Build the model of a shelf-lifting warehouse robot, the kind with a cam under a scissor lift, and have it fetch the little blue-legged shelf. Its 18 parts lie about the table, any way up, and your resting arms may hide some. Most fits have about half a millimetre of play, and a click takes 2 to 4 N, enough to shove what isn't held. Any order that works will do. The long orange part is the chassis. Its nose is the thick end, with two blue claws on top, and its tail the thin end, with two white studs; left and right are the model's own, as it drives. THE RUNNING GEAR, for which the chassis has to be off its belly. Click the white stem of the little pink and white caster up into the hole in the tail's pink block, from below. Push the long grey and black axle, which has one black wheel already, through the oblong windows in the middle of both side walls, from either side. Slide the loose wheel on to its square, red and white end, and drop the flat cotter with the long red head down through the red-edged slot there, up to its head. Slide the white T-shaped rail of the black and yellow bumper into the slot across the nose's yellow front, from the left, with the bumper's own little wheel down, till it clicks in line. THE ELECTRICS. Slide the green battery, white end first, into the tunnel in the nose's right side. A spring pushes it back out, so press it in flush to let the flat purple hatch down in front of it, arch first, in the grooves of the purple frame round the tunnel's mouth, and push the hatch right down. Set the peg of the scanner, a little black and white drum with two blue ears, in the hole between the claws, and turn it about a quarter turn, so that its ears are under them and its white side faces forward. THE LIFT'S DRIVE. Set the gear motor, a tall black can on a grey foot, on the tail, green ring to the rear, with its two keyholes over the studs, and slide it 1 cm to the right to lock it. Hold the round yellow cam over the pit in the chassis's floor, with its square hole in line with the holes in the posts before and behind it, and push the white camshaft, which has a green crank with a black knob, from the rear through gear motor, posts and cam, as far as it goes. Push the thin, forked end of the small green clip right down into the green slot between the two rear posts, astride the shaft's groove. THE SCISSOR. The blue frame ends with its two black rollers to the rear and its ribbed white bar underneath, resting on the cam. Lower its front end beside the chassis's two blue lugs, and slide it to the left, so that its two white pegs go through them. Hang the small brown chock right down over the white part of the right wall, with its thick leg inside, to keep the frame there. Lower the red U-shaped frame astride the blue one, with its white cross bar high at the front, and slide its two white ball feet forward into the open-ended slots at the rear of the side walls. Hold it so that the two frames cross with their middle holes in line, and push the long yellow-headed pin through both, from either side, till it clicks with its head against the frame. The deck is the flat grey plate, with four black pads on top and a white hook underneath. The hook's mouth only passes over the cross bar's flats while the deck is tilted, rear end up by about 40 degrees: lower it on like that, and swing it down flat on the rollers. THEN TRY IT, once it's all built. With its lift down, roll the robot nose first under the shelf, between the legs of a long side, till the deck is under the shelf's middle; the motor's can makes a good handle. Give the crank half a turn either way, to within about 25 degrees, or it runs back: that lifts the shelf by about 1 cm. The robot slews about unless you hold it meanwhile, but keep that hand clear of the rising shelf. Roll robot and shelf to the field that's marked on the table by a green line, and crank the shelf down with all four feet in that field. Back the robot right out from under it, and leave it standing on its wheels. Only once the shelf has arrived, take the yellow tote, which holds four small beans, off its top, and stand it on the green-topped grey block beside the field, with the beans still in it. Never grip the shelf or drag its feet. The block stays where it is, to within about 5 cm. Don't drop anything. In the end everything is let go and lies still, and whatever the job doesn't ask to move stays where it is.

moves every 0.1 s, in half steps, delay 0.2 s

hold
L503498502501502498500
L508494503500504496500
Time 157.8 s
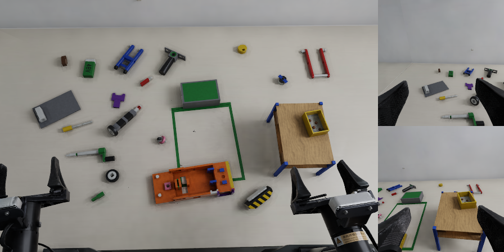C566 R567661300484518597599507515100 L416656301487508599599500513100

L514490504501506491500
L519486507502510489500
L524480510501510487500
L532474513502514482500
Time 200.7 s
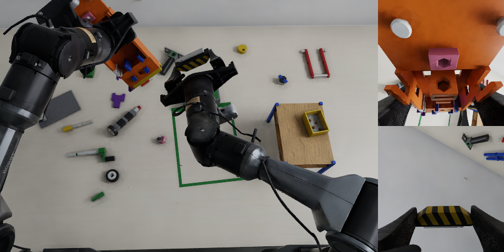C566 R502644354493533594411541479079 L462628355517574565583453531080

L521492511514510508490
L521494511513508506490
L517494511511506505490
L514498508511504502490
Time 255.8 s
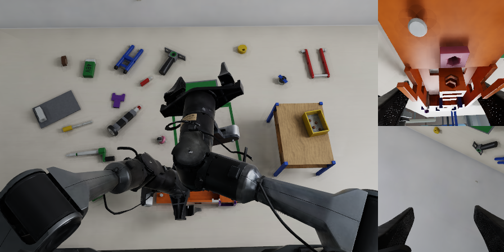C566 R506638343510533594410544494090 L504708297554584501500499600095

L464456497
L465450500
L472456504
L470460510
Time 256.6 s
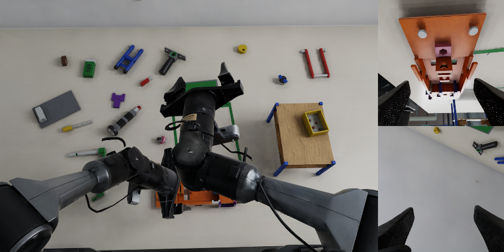C566 R506638343510533594410544494090 L497699297553585499499501600095

L458482556503478499500
L453478565506476499500
L452476569506474499500
L446476572506472499500
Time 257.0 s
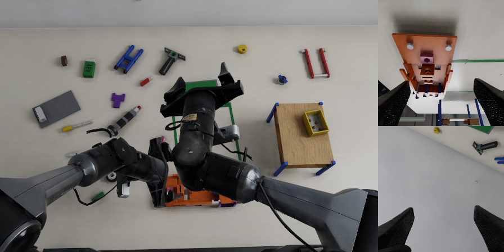C566 R506638343510533594410544494090 L489698304552585505487502599095

L441476572506470499500
L436476573507470500500
L431476570507470500500
L428476571506470501500
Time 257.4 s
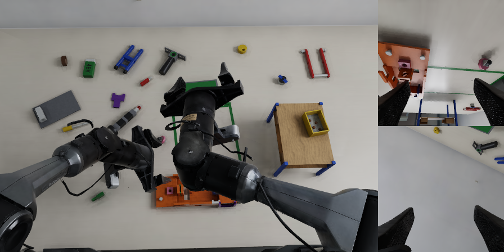C566 R506638343510533594410544494090 L481696314551585513472502596095

L425476569506468501500
L422476565506468501500
L419478558506468501500
L418476557507468500500
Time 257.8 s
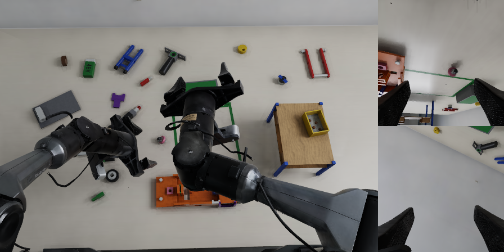C566 R506638343510533594410544494090 L469695323547585521456502590095

L443478542507478500500
L446478537506482501500
L446480535506482501500
L444480534506482501500
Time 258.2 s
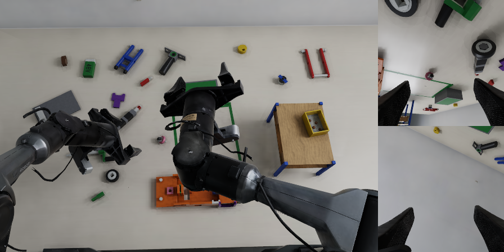C566 R506638343510533594410544494090 L458694330544585528443502582095

L449480532506482501500
L465480526506488501500
L470482522506490501500
L471482520506492501500
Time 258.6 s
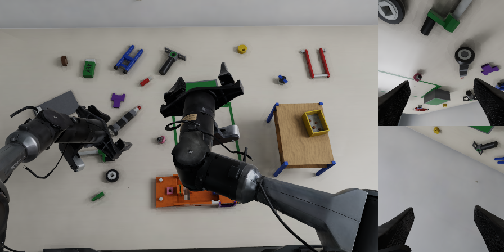C566 R506638343510533594410544494090 L451693333541585532436502577095

L471482520506492501500
L472482518505492503500
L473482516505492503500
L475482517505492503500
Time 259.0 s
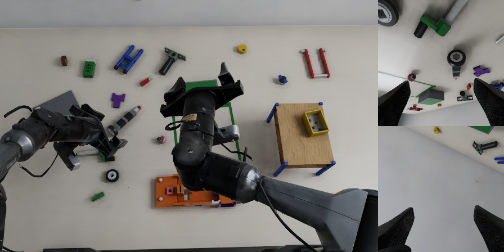C566 R506638343510533594410544494090 L448693334540585534433502574095

L475482517506492501500
L481482516506494501500
L486484515506496501500
L489484514506498501500
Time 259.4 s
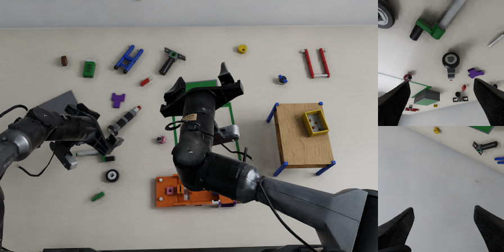C566 R506638343510533594410544494090 L445693335538586535430502572095

L492484514506498501500
L492484514506498501500
L492484514506498501500
L493486512506498501500
L494492506
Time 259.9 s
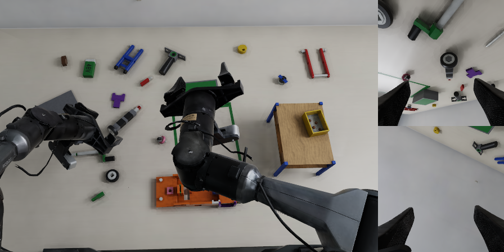C566 R506638343510533594410544494090 L445692335538585536430502571095

L496496502
L496498502
hold
hold
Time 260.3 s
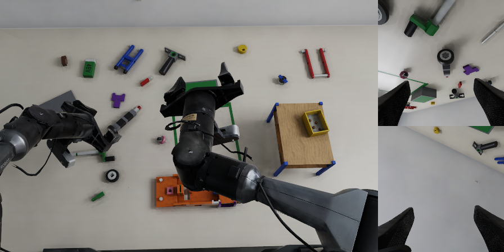C566 R506638343510533594410544494090 L444691336538585537429500571095

R499514494494504506500
R498528492490506513500
R497544489484512523500
R498554487481516531500
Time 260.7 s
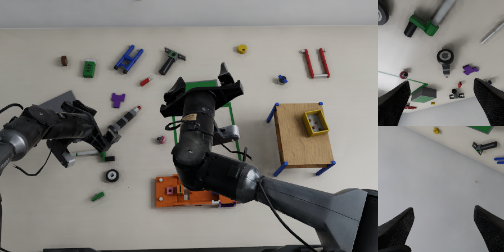C566 R506639342510534594410543494090 L444691336538585537430500571095

R499562483478520536500
R498566480477524537500
R498566477476526539500
R499566476476528539500
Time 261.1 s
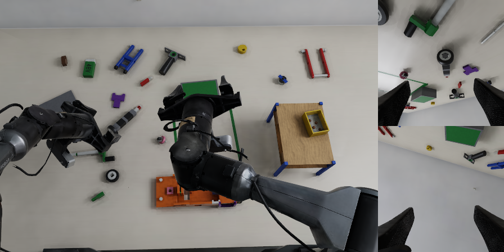C566 R506647340512545589405530498090 L444691336538585537430500571095

R497564475477528537500
R496564472477530537500
R495562471477530537500
R494560468477532537500
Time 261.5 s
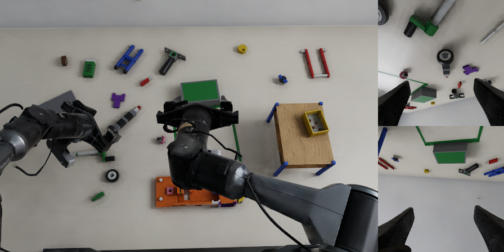C566 R506657337515558580401511510090 L444691336538585537430500571095

R492558467476534535505
R493556465476534535505
R493556463477536533505
R493554463478536531500
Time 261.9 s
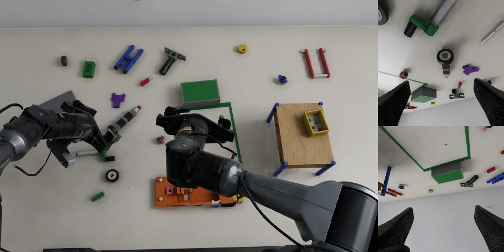C566 R505666332516570570404496526093 L444691336538585537430500571095

R489554460478538531500
R489552460477538530500
R488548459477540530500
R486546458478540529500
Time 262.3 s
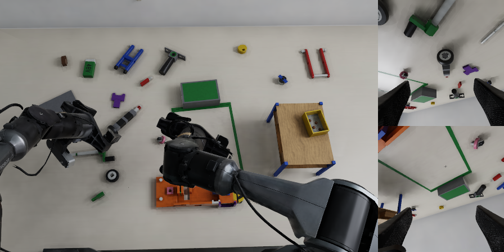C566 R504675326517580558412486545096 L444691336538585537430500571095

R484544457479542527500
R485542456479542527500
R483540454477542526500
R483538454478544524500
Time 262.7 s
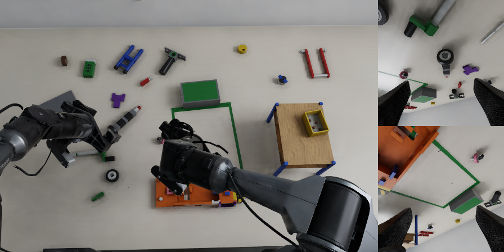C566 R503682320516588545426481564096 L444691336538585537430500571095

R482538453478544524500
R481536455479544522500
R479534454477546521500
R479532454477546519500
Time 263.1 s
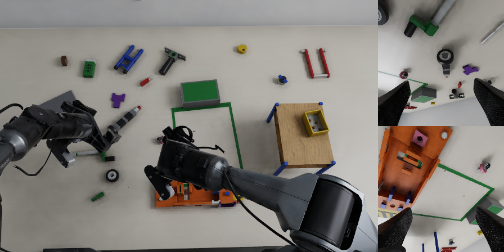C566 R500688313514594531445481581096 L444691336538585537430500571095

R477530453477546519500
R477526453478546517500
R476526455478548517500
R477522457479546515500
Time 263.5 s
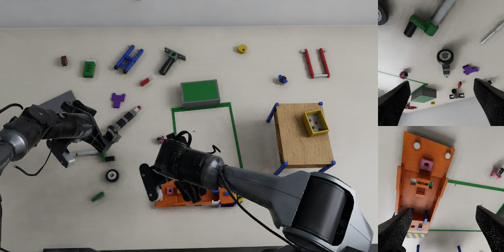C566 R498693306511598518467487593096 L444691336538585537430500571095

R481516470484534511500
R484514473486528510500
R484514476488524509500
R486514477489524507500
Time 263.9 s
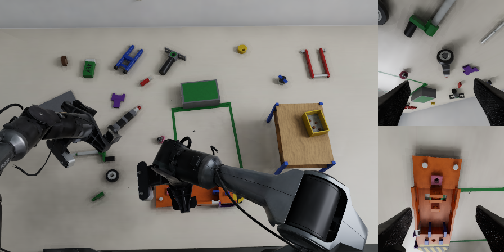C566 R495696301508600506487495599096 L444691336538585537430500571095

R490512482491520504500
R496514488493514503500
R497516493496508502500
R497518493498506503500
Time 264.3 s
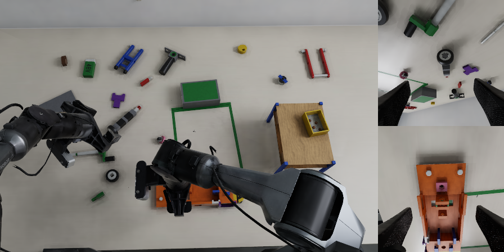C566 R493698298506600501497499600096 L444691336538585537430500571095

R501522494
R503520492
R503512492
R503508492
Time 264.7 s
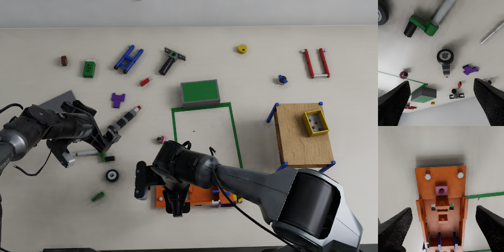C566 R493700298504600501498499600096 L444691336538585537430500571095

R503506492
R503504492
R503504492
R501504494
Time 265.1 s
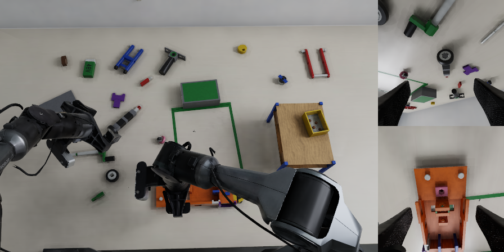C566 R493701298504600501498499600096 L444691336538585537430500571095

R502502497
hold
hold
hold
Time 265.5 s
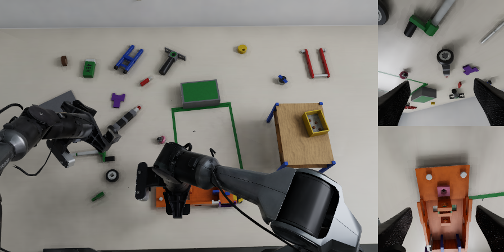C566 R493701297504600500500500600096 L444691336538585537430500571095

hold
R498512503500494500500
R495524504500490500500
R495526504500490500500
R498528503500492500500
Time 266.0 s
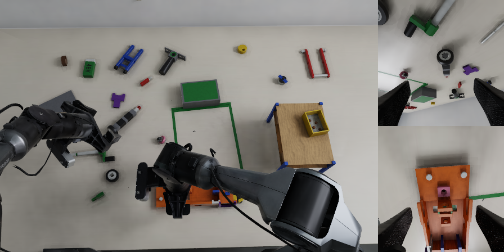C566 R493702297504600500500500600096 L444691336538585537430500571095

R501524503
R502522501
R502522501
R502518501
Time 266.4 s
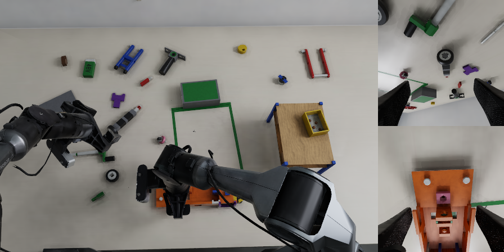C566 R492706298504600500497500600096 L444691336538585537430500571095

R502518501
R502516501
R502512501
R502508501
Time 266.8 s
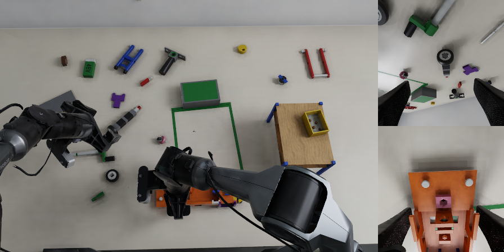C566 R492709298504600500497500600096 L444691336538585537430500571095

R502504501501496498460
R502504501501496498460
R502504501501496498460
R500502500500498500460
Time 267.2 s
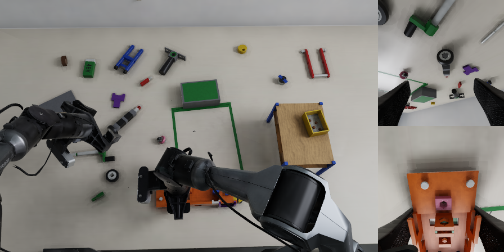C566 R492709298503600500497500600081 L444691336538585537430500571095

R500502500500498500460
R500504500500498500460
hold
hold
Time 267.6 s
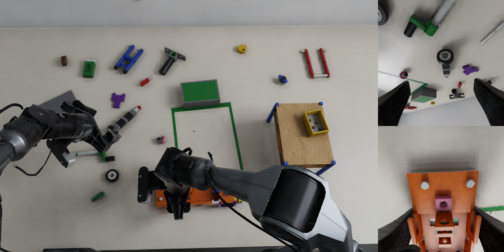C566 R492709298503600500497500600080 L444691336538585537430500571095

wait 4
L512504500499508502500
L524506499498516503500
L538508500496526507500
L547516496492534509500
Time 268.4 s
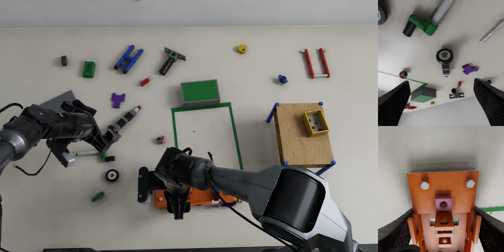C566 R492709298503600500496500600080 L444690337537585538430499571095

L555522491489540510484
L557524488488542512484
L556524485489542514478
L554524484488542516485
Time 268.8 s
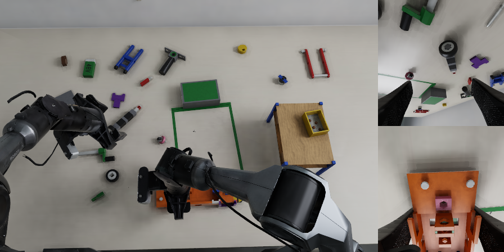C566 R492709298503600500496500600080 L450691338539587531443496582084

L552526485488542516479
L550528484489542517485
L547530482488542519480
L545530481490542520487
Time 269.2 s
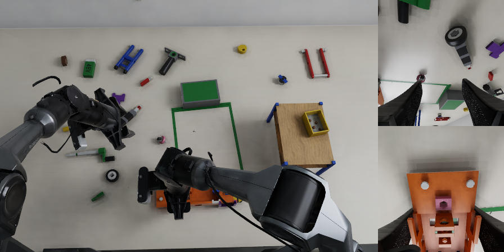C566 R492709298503600500496500600080 L459693338537591520464495593056

L542530481489540521494
L540530480491540523500
L538528481491538523500
L530526481492534521500
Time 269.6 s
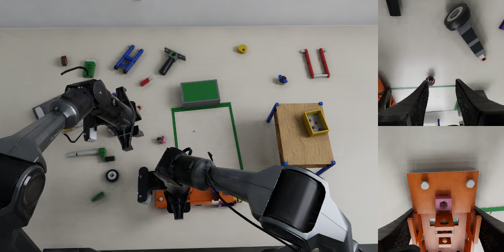C566 R492709298503600500496500600080 L466695337530595510486494599041

L522524483491526518500
L517522484492522516500
L516522486493520515500
L516520486493520515500
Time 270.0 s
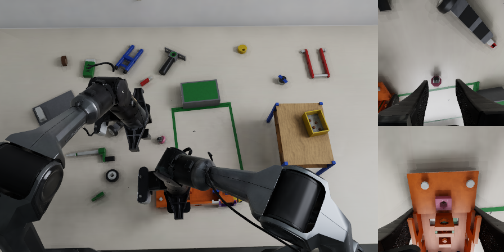C566 R492709298503600500496500600080 L471698336522597504504495600041

L513518487494514513500
L512518488494514513500
L512518488494516513500
L507518488494512510500
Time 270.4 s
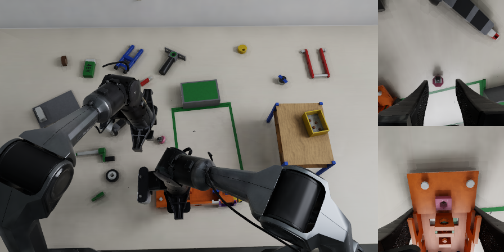C566 R492709298503600500496500600080 L473699336516599502513496599041

L504516486495508509500
L501514487494504506500
L500512488495504504500
L500512488493502503500
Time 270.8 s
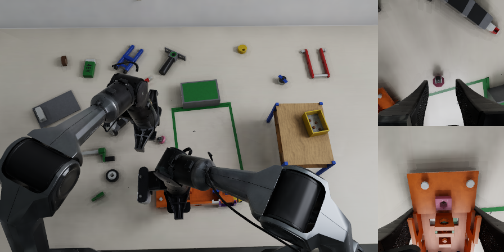C566 R492709298503600500496500600080 L475700336513599501519497598041

L500512488493502503500
L501510491
L501506494
hold
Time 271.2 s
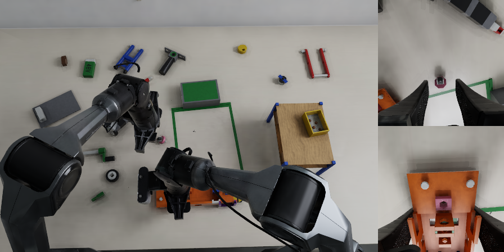C566 R492709298503600500496500600080 L474701335511599499519499598041

hold
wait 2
L502512501501494506491
L504522500504488509491
L506522501504488509495
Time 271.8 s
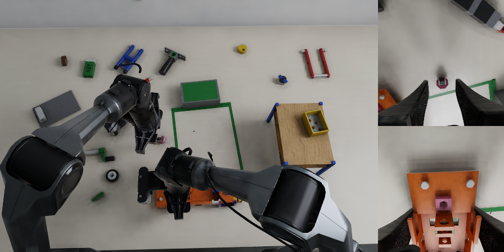C566 R492709298503600500496500600080 L475702334511599498519500598039

L507522504504492505500
L503520507
L503520507
L501520506
